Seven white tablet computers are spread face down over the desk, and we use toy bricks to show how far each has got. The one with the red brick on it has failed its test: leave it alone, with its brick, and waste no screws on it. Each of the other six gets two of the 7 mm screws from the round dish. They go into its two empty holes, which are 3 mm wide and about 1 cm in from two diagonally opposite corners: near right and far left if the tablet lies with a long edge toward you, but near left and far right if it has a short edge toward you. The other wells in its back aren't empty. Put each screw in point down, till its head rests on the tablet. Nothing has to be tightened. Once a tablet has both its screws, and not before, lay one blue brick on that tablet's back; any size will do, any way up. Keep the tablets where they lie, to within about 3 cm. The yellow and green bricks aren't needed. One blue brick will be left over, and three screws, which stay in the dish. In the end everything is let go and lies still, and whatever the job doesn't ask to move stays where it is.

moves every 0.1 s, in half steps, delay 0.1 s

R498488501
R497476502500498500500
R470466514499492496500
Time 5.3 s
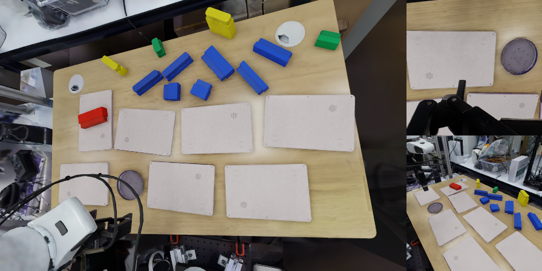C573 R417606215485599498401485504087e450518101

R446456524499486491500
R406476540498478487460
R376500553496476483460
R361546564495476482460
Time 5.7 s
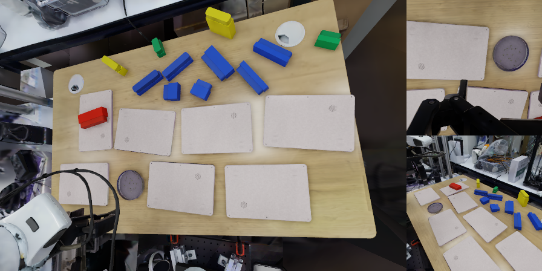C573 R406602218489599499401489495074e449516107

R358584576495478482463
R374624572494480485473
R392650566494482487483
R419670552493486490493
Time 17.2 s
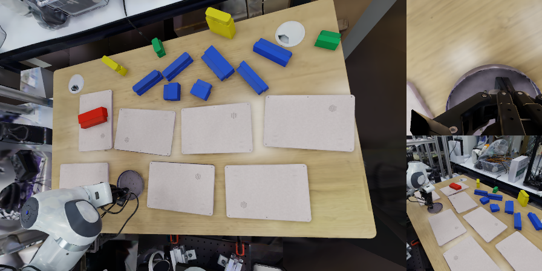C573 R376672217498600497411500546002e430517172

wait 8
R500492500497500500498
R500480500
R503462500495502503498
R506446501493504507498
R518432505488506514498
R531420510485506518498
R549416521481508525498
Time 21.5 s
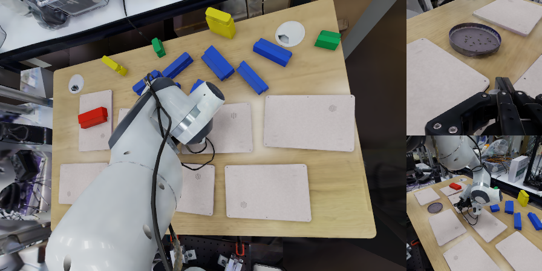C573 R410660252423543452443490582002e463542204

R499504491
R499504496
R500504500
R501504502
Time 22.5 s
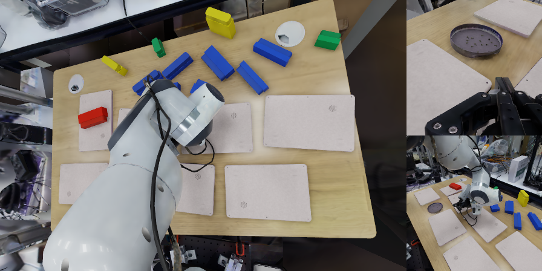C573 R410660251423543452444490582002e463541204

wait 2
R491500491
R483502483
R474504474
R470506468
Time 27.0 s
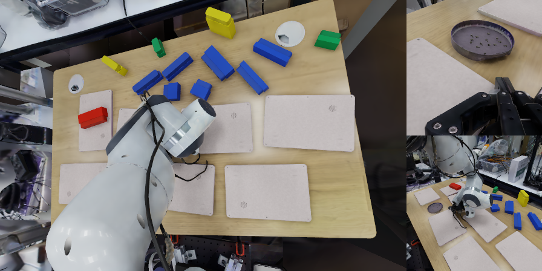C573 R403668243423542452444490582002e461542205

R502506499
R502506499
R502506499
R502506499
R502506499
R502506499
R502506499
R502506499
R502506499
R502506499
R502506499
R502506499
R502506499
R502506499
R500500500
R499494498
R499490498
R499484498
R501478502
R506472505
R515466514
R523460523
R522460521
R520456518
R516456513
R517458510
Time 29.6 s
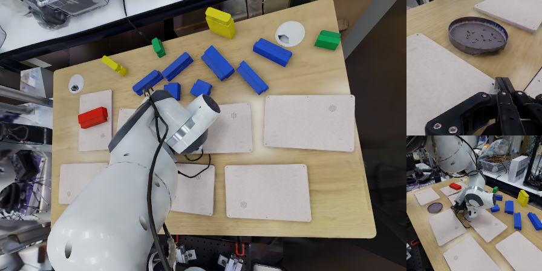C573 R406666248422543454445488583002e461542205

R513460505
R515462504
R515464504
R518464505
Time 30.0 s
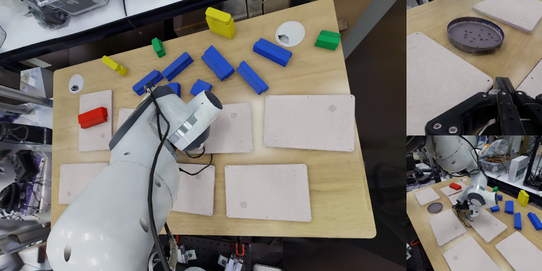C573 R408665250422543454445488582002e461542205

R514466502494496499498
R513466501494496499498
R510468500494498499498
R509470499494498499498
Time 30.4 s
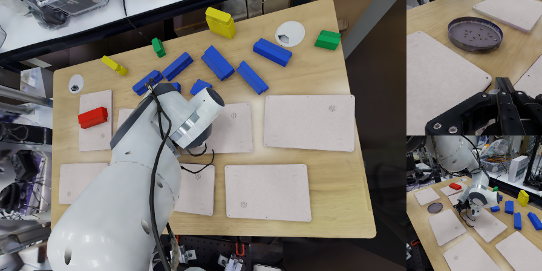C573 R410664251422544454445487582002e462542205

R508472497494498499498
R504472495494496499498
R504472495494496499498
R503474493494496499498
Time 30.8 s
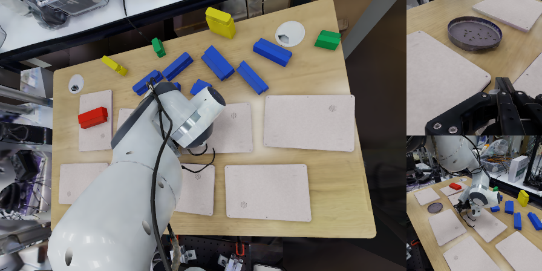C573 R410664251423543454444488582002e462542205

R502476496
R500480497
R499486498
R498490497
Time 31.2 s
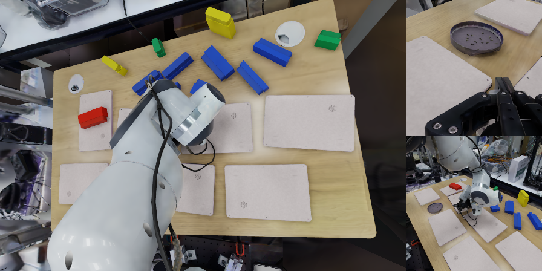C573 R410661251423542452443489582002e463542204

R498494497
R499498496
R499500496
R501502494
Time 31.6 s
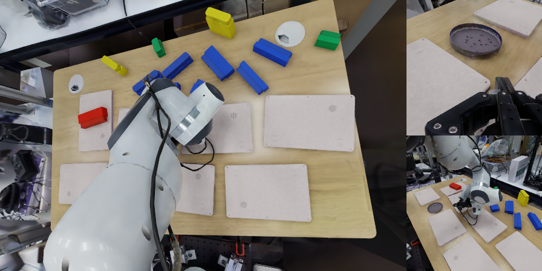C573 R410660251423543452443489582002e463541204

R501502494
R500502497
hold
hold
hold
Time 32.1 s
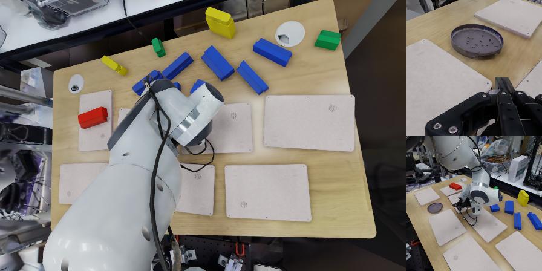C573 R410660250423542452443490582002e463541203

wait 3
R493504493
R484504484
R473506475
R465508471
R462510473
R461512476
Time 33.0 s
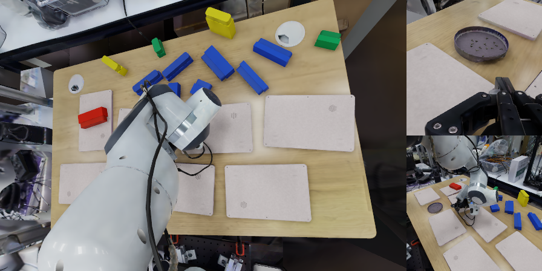C573 R408661246424542450442491581002e462540203

R468514483
R473516490
R480516497
R482516503504504502498
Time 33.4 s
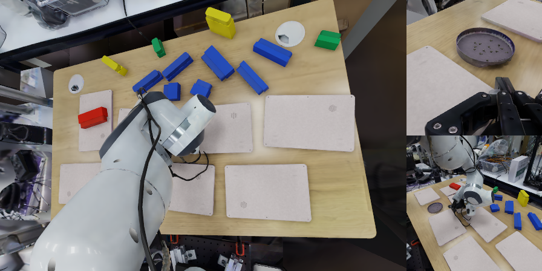C573 R405664242425543450442492581002e461539203

R485514506504504502498
R486516508
R484514509
R484514509
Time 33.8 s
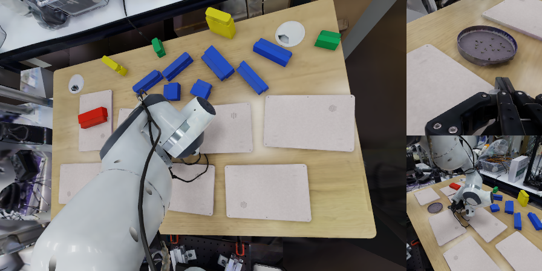C573 R405665242425544451442492581002e461539203

R485514510
R485516510
R485516510
R485516510
R485516510
R485516510
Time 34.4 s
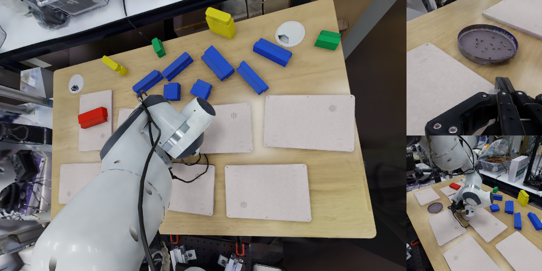C573 R404665242424544451442491581002e460539203

R487516509
R492514506
R497510507
R501504509
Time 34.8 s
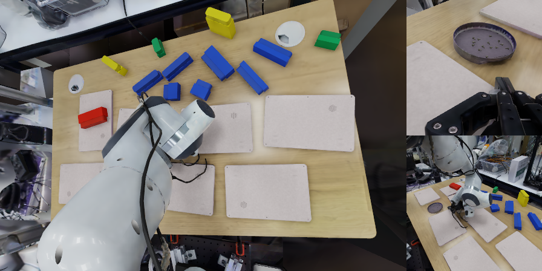C573 R402667242423543452443490582002e460540204

R504502509
R504500509
R503500508
R502500506
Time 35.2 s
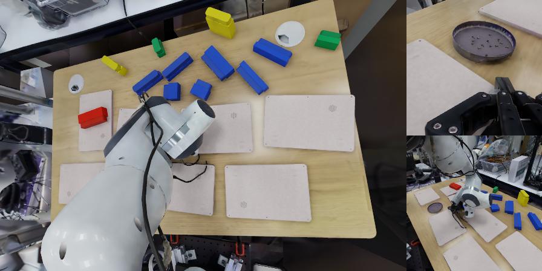C573 R403668243423543453443489582002e460541204

R502502503
hold
hold
hold
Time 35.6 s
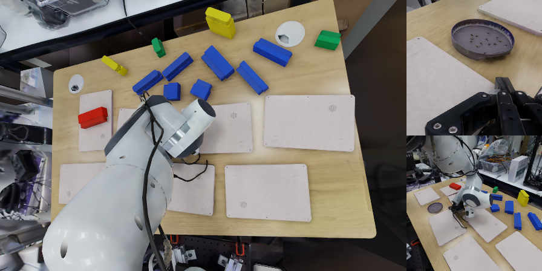C573 R403668243423543453444489582002e460541204

R500500497
R500502497
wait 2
R500504497
R500504497
R500504497
R500506497
R500506497
R500506497
R500506497
R500506497
R500506497
R500506497
R500506497
R500506497
R500506497
R500506497
R500506497
R500506497
R500506497
R500506497
R500506497
R500506497
R500506497
R499500498
R499494498
R499490498
R499484498
R501478502
R506472505
R515466514
R523460523
R522460521
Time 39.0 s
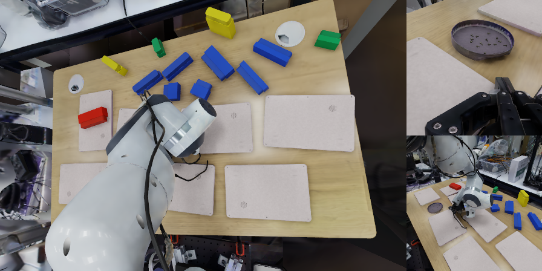C573 R404667244423542453444489582002e460542205

R523460523
R524460520
R523462518
R520464515
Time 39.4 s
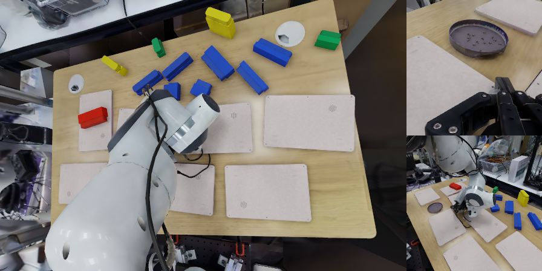C573 R406665248422542453444488582002e461542205

R521466512
R521468512
R522468514
R520470511
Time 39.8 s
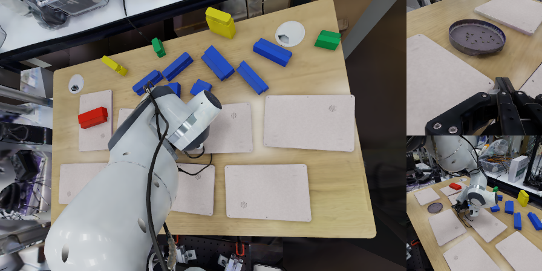C573 R408664249423543453444487582002e461542205

R518470512
R517472510
R516472508
R513474505
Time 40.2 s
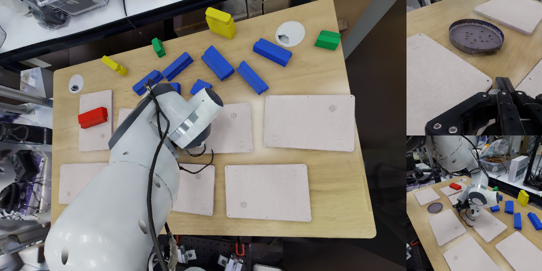C573 R409664250423543453444487582002e461542205

R512476504
R511476502
R511476502
R508478504
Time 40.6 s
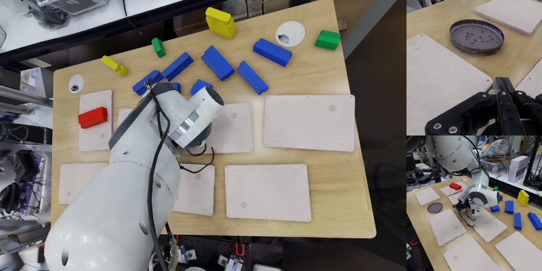C573 R410663250423543453443489582002e462542204

R504482502
R500486500
R498490497
R498494497
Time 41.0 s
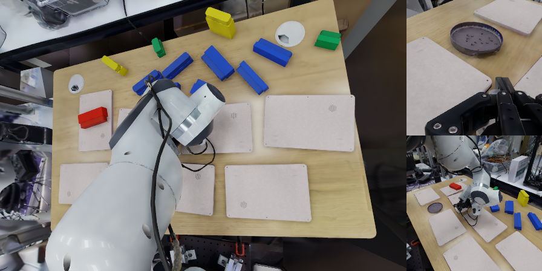C573 R411661251423543452443490582002e463542204

R498498497
R499500496
R501502494
R501502494
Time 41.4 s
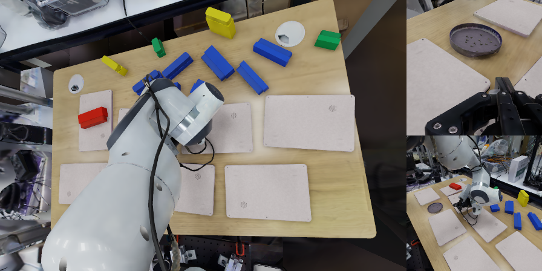C573 R410660251423543452443490582002e462541204

R499502496
hold
hold
hold
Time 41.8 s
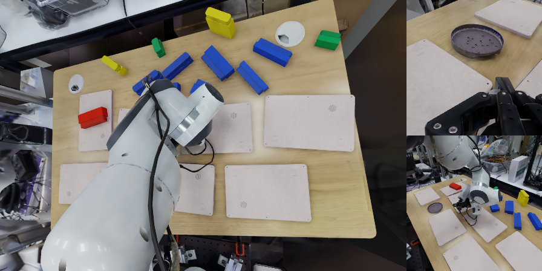C573 R410660250423542452443490582002e462541204

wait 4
R493504493
R484504484
R475506476
R465506471
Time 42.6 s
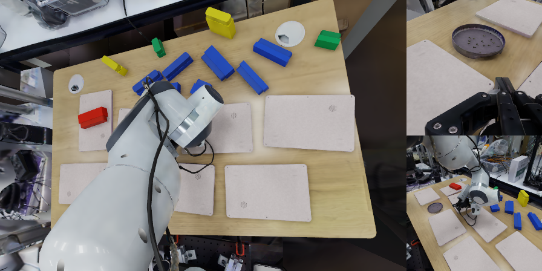C573 R409661248424543451443491582002e462540203

R462508470
R462510473
R467510481
R474512487
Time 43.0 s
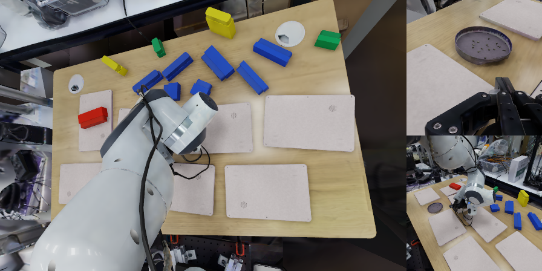C573 R406663244424543451442491581002e461539203

R479512495
R483512500
R485512503
R487512506
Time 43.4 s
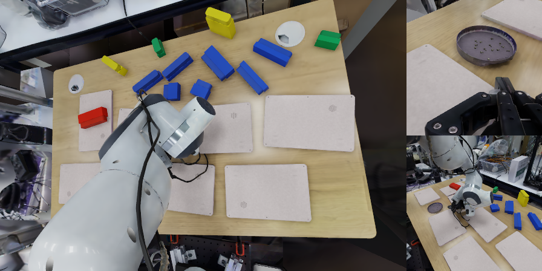C573 R405665242425544451442491581002e460539202

R486512508
R486512508
R486512508
R486512508
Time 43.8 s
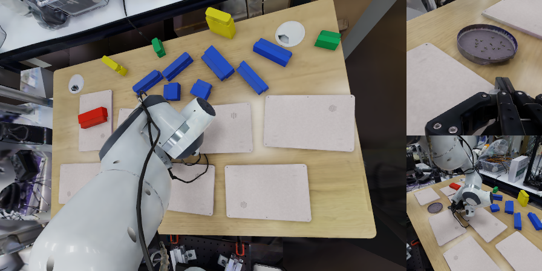C573 R405665242425544451442491581002e460539203

R487514509
R485514510
R485514510
R484514509
R484516509
R486516508
R489516508
R491512509
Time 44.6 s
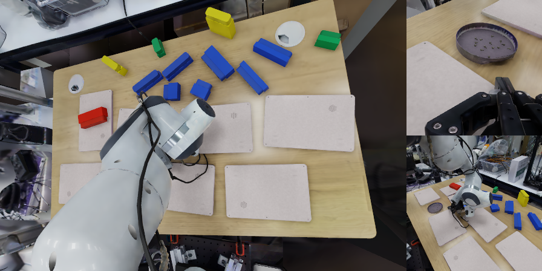C573 R404666242424544452443491581002e460539203

R492510510
R492510510
R492510510
R494510509
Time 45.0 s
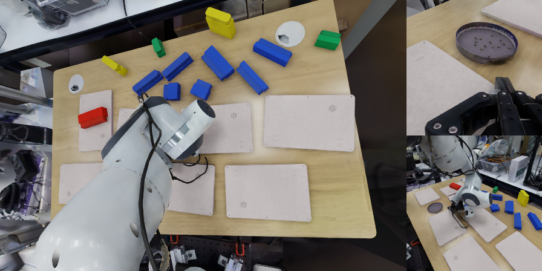C573 R403667242424543452443490582002e460540204

R496508508
R497506507
R501504504
hold
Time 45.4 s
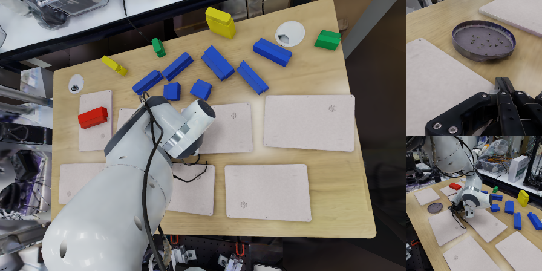C573 R403668243423543452443490582002e460541204

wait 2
R501502502
hold
R501504502
R501504502
R501504502
R501506502
R501506502
R504506502
R502506503
R504506502
R502506503
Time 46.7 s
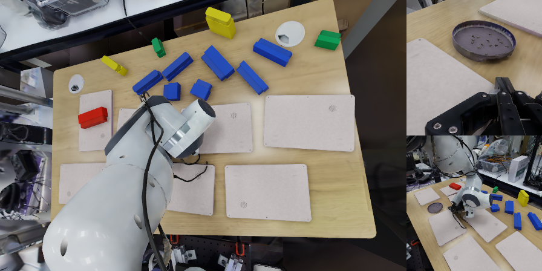C573 R403668243423542452443490582002e460542205

R502506503
R502506503
R502506503
R502506503
R502506503
R502506503
R502506503
R502506503
R502506503
R502506503
R502506503
R502506503
R500500500
R499494498
R499490498
R499484498
R502480503
R506474505
R516466516
R522460521
R518462512
R518460505
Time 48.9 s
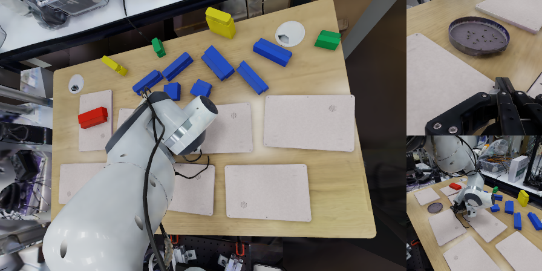C573 R405667247423544454444488582002e460542205

R517460500494498502498
R519462499493498500498
R515466494493498500498
R515468494493496500498
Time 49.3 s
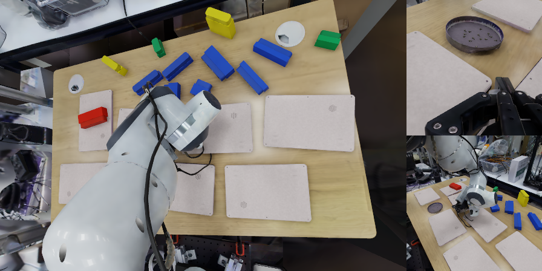C573 R407665250422544455445487582002e461542205

R514468492492496499498
R515470494492496499498
R516472491492496499498
R515474490492496499498
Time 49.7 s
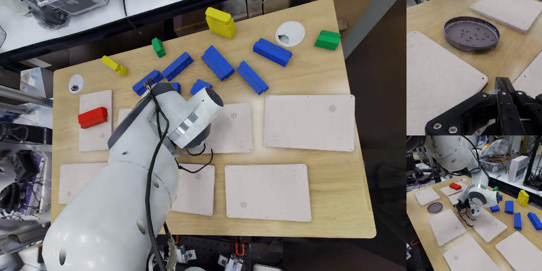C573 R409664252422544456445486583002e461542205

R514476488492494499498
R511478485492494499498
R510480483492494499498
R506480481492496499498
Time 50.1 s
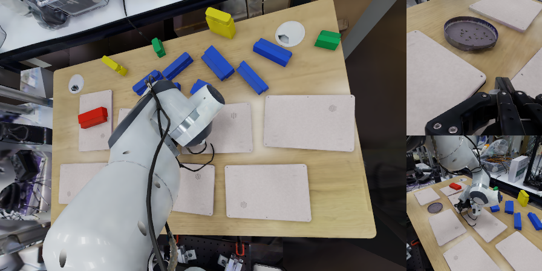C573 R409663253422544455445486582002e461542205

R506482481492496499498
R506482481492496499498
R506482481492496499498
R506482484492496499498
R502484489
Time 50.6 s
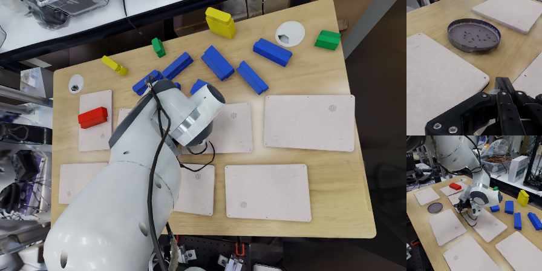C573 R410662251423543453444489582002e462542204

R498488494
R498492497
R499494498
R499496498
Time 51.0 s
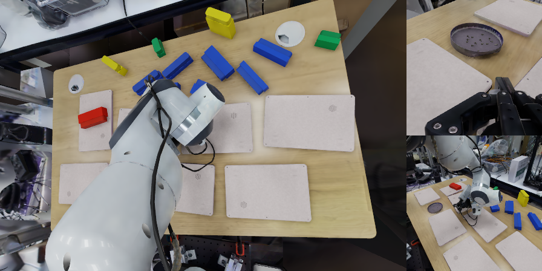C573 R410661251423542452443490582002e462542204

R502496499
hold
hold
hold
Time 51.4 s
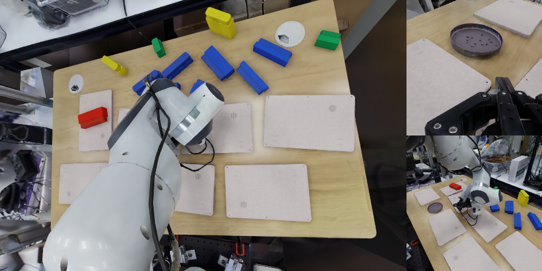C573 R410660251423542452443490582002e462541204

hold
R499502496
R499502496
hold
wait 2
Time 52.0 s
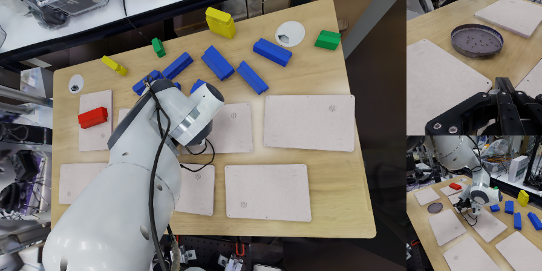C573 R410661250423542452443490582002e462541204

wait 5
R493502493
R484504484
R474506477
R465508471
R462512473
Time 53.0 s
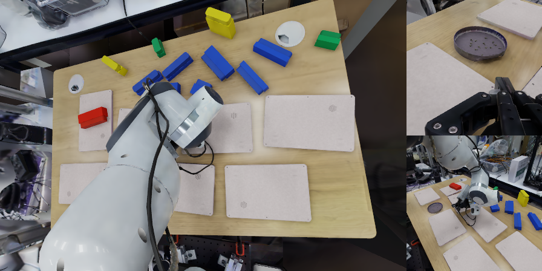C573 R408661246424542450442492581002e462540203

R461514476506502501498
R467516484506504501498
R471516491506504501498
R479516498507504503498
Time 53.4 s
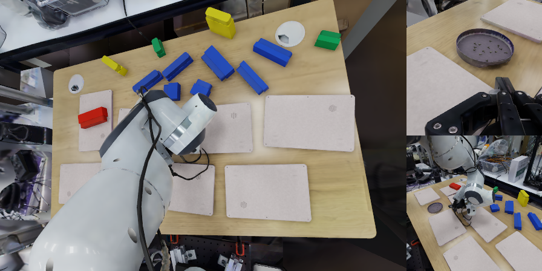C573 R405663243424542450442492581002e460539203

R482516503507504503498
R485516506505504504498
R486516508504504502498
R487516509504502502498
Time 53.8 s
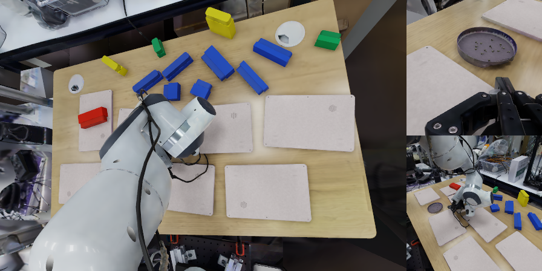C573 R405664242424543451442492581002e460539203

R485516510505502504498
R486516512505502504498
R486518512505502504498
R486518512
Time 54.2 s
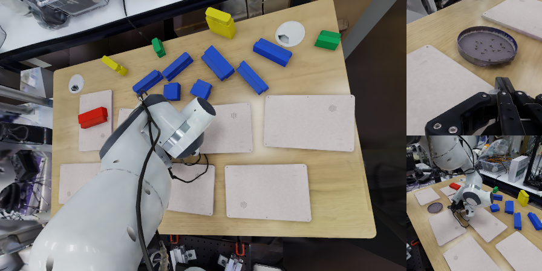C573 R405664242424543451442492581002e460539203

R487520509
R487520509
R485520510
R485520510
R486520512
R486520512
R486520512
R488518511
